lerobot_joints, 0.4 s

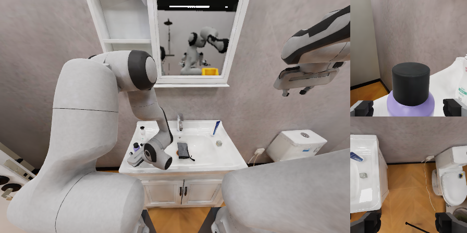R joints 2 -22 -38 -125 -21 115 22, 366 -558 429, 9 -17 -98, -9 -98 16, 60. L joints -6 35 -10 -150 110 97 -136, 389 272 25, 56 80 -24, 82 -57 0, 77. Camera -98 25 612, 83 -3 -55, -3 -100 0
{"right_j1.pos": 2.1, "right_j2.pos": -22.5, "right_j3.pos": -38.2, "right_j4.pos": -124.7, "right_j5.pos": -20.5, "right_j6.pos": 115.4, "right_j7.pos": 21.9, "right_grip.pos": 77, "left_j1.pos": -6.1, "left_j2.pos": 34.7, "left_j3.pos": -10.5, "left_j4.pos": -149.7, "left_j5.pos": 110.1, "left_j6.pos": 96.8, "left_j7.pos": -136.3, "left_grip.pos": 99}

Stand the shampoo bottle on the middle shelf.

{"right_j1.pos": 2.1, "right_j2.pos": -22.5, "right_j3.pos": -38.2, "right_j4.pos": -124.7, "right_j5.pos": -20.5, "right_j6.pos": 115.4, "right_j7.pos": 21.9, "right_grip.pos": 77, "left_j1.pos": -6.1, "left_j2.pos": 36.0, "left_j3.pos": -10.2, "left_j4.pos": -148.7, "left_j5.pos": 110.8, "left_j6.pos": 97.0, "left_j7.pos": -135.9, "left_grip.pos": 99}
